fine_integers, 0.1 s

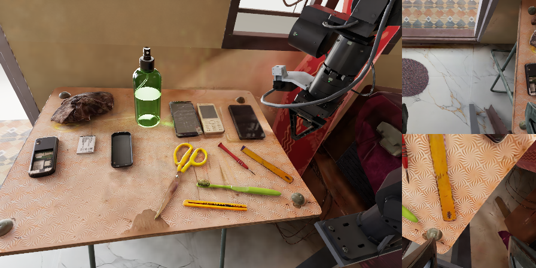R 197 -306 120, 3 -1 -100, 54 -84 2, 59. L 272 446 309, 46 0 -89, 2 -100 1, 98. Camera -84 33 402, 68 -27 -68, -24 -96 14
19702,-30600,12023,30031,8727,429,5949,27203,44585,30860,30415,326,7478,9809

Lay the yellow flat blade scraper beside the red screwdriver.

23029,-32746,16155,29941,9226,-188,7547,27200,44584,30863,30415,319,7478,9820
